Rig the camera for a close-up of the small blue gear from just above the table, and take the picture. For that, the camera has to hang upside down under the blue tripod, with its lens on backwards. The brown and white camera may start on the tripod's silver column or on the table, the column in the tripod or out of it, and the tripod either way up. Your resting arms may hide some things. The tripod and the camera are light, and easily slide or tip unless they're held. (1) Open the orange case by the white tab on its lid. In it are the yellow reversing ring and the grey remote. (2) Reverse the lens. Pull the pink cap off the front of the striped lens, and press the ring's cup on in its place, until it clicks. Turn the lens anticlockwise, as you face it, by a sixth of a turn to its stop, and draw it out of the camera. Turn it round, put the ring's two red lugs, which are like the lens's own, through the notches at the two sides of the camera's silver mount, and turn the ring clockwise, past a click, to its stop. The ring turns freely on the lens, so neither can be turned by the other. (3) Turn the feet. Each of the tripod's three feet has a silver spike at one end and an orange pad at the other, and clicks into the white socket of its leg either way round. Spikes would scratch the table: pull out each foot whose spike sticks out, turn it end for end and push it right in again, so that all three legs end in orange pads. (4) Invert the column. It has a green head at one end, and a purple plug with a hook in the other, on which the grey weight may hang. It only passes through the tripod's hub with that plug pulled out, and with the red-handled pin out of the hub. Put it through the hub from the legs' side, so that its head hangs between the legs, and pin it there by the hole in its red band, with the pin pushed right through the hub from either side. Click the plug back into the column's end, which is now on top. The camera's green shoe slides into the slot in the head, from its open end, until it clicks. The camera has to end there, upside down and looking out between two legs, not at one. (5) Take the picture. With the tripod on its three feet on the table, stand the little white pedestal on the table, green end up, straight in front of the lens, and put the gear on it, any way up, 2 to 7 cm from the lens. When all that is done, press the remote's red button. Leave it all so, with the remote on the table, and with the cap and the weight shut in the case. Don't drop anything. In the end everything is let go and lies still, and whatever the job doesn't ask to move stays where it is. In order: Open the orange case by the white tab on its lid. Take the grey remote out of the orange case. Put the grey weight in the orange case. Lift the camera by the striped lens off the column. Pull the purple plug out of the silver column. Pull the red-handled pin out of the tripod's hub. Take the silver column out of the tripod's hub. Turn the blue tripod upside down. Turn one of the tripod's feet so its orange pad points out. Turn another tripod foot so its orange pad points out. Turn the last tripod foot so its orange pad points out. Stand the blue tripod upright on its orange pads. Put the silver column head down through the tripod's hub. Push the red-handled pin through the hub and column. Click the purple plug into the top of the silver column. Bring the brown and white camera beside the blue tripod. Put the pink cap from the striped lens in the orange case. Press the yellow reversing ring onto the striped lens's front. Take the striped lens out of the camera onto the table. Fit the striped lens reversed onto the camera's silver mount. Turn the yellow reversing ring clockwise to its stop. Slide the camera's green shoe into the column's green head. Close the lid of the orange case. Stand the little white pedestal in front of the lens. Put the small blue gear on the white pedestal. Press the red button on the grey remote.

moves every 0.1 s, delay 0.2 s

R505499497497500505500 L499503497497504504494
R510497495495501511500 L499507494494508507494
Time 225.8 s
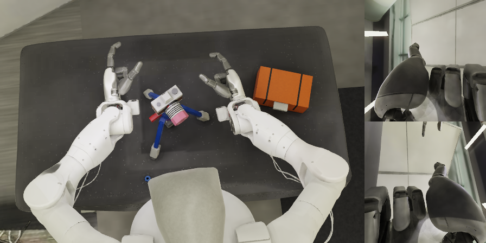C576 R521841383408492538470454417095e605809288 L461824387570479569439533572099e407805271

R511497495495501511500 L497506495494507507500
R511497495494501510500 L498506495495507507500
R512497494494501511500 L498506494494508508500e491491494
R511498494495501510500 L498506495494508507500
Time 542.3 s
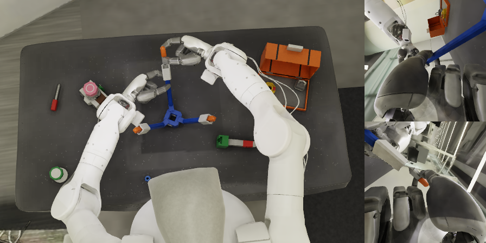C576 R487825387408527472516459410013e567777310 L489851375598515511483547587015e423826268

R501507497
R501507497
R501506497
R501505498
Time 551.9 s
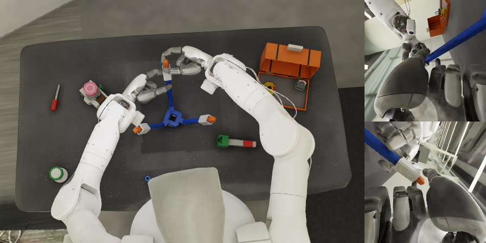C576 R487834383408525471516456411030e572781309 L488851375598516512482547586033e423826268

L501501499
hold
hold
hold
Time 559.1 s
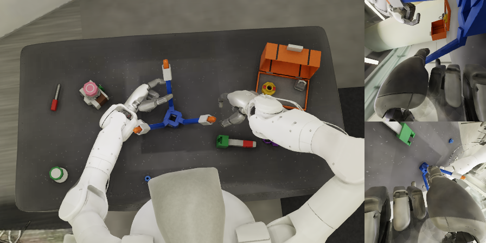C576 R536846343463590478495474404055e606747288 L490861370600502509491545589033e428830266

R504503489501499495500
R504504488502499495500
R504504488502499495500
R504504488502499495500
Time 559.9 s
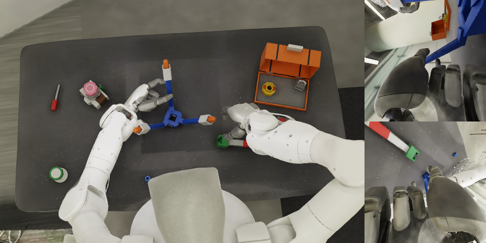C576 R539849334477595481495479402055e604743286 L490861370600502509491545589033e428830266

R503512492502499498500e485493507
R502511493503499497500
R502511492503499497500
R502510492503499497500
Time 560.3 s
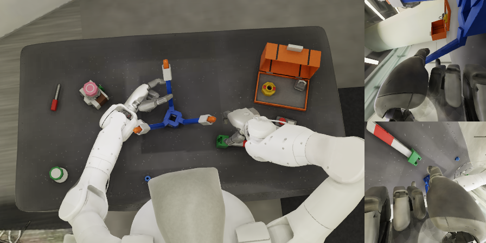C576 R540853331481597485496484401055e600741288 L490861370600502509491545589033e428830266

R501506496e485494506
R500507498e483495507
R500509499502499500500
R501510499502499500500
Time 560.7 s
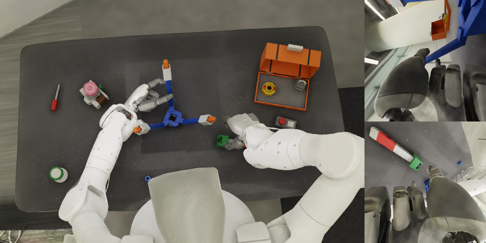C576 R541857329484598487496487401055e596741291 L490861370600502509491545589033e428830266

R501508499502499500500
R500507499e485499507
R500507499502500500500e482498508
R500507499
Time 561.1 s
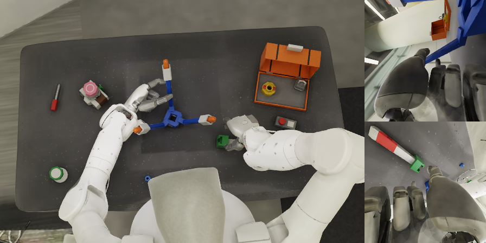C576 R541860328484598490497489401055e593742293 L490861370600502509491545589033e428830266

R500506499501500499500
R500505500
R500505500501499500500
R500504499e487500505
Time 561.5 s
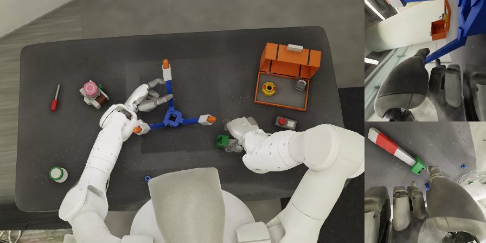C576 R541863328485599492497491400055e588742296 L490861370600502509491545589033e428830266

R500504499501500500500e486499505
R499503500
R500504500501500500500
R500504500
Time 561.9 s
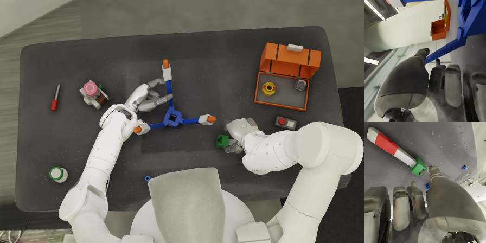C576 R541864328485599493498493400055e585743297 L490861370600502509491545589033e428830266

R500504499501500500500
R500503500
R500504500501499500500
R500504500
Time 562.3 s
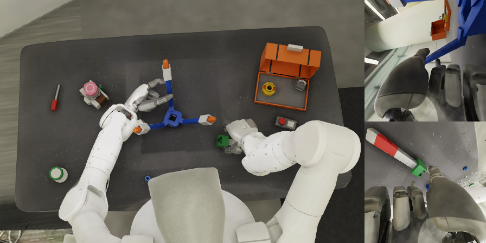C576 R541866328485599494498494400055e584744298 L490861370600502509491545589033e428830266

R500504499
R500503500501500500500e493501503
Re494500502
hold
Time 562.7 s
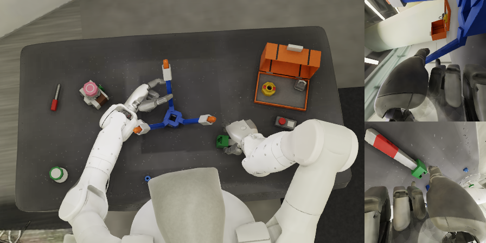C576 R541867328485599496499495400055e583745299 L490861370600502509491545589033e428830266

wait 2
L500499501
L500498501501501500500
L500499501501501500465
L501500500500500500465
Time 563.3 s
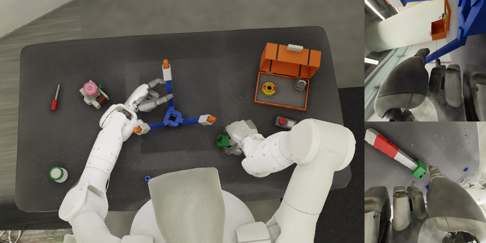C576 R541867328485599496499496400055e582745300 L489860370600502508492545589033e428830266

L501500499500500500487
L500500499500500500487
L499500500500500500487
hold
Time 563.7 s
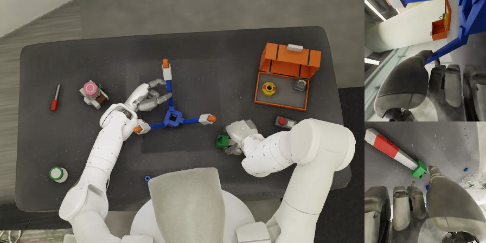C576 R541867328485599496499496400055e582745300 L490860370600502508492544589015e428829266

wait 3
L500495500
L500489500
L500484500
L500485500
L500486501
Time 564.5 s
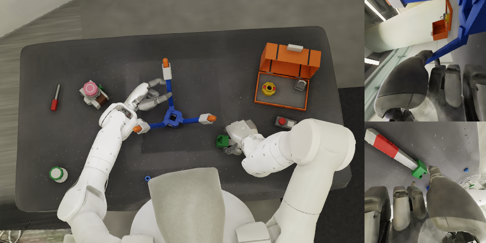C576 R541867328485599496499496400055e582745300 L490856370600502508492544589015e426829266

L500486500496501497490
L501485498492502493490
L501490498495502495490
L501496498493502494490
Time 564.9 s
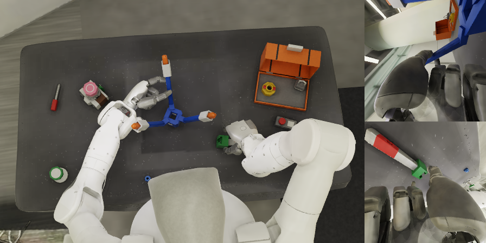C576 R541867328485599496499496400055e582745300 L490851369600498507495550586015e425829265

L502497497488503490490
L504497496486504488490
L503497495486504488490
L503497495487503488490
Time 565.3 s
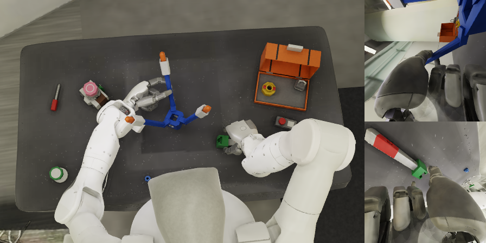C576 R541867328485599496499496400055e582745300 L491850368599486504506563577015e425829265

L503497496486503488490
L504497496486504488490
L504496496487504488490
L503496496486504488490
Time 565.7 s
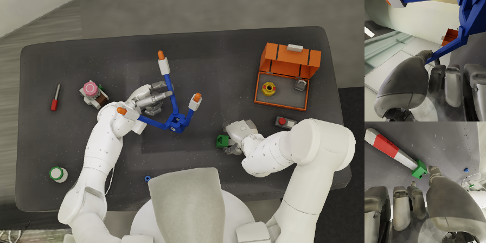C576 R541867328485599496499496400055e582745300 L492849366595470504521575562015e427830265

L503497496486503488490e498497503
L503497496486503488490e496495504
L502497496486504488490
L503497496487504488490
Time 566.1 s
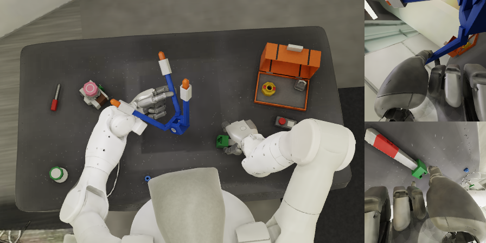C576 R541867328485599496499496400055e582745300 L493848364589454507538581544015e428830266

L504497496487503488490
L503497496486503488490e494494504
L503497495486504488490e489489507
L500497497486503489490
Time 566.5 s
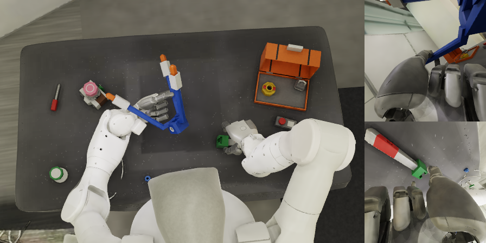C576 R541867328485599496499496400055e582745300 L495847362579441514556580524015e428829267

L502497496486504489490
L502497497487504489490
L502496497487503489490
L503497497487502489490
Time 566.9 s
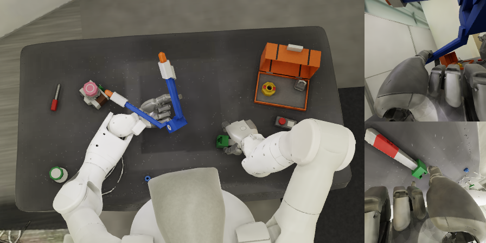C576 R541867328485599496499496400055e582745300 L495846361569432524569572504015e424823271

L504497497486501489490
L505497498486500489490
L506498498486500489490e499481514
L507498498486499489490
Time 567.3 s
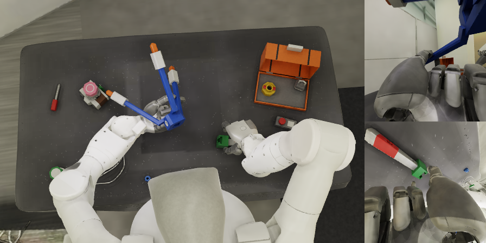C576 R541867328485599496499496400055e582745300 L497846359557428538581558489015e421815277

L507498498486499490490
L507500498485499490490
L506500499485499489490
L506500499485499489490
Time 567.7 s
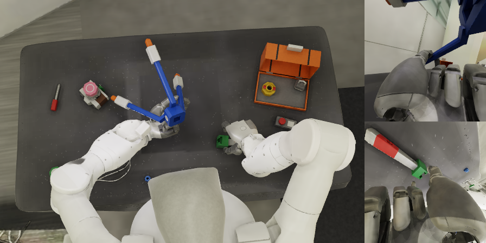C576 R541867328485599496499496400055e582745300 L500845359545430555589542480015e420812278

L506500498485499489490
L506500498485499488490
L506500498485498489490
L507500498485498489490
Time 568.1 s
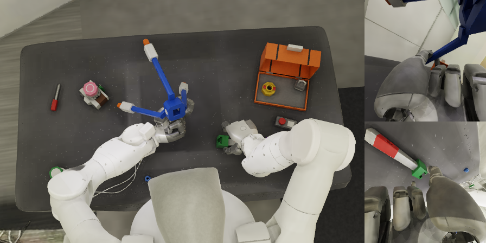C576 R541867328485599496499496400055e582745300 L503845358533438572595521475015e419816274

L507499498485499489490
L507499498485499490490
L506499498486498490490
L504500499491499494490e500510490
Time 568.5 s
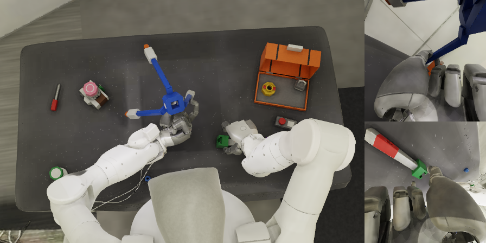C576 R541867328485599496499496400055e582745300 L506845357522452585597500475015e419819271

L503500499492499495490e501511489
L504500498490499493490
L505499498491499493490
L504499499492499494490
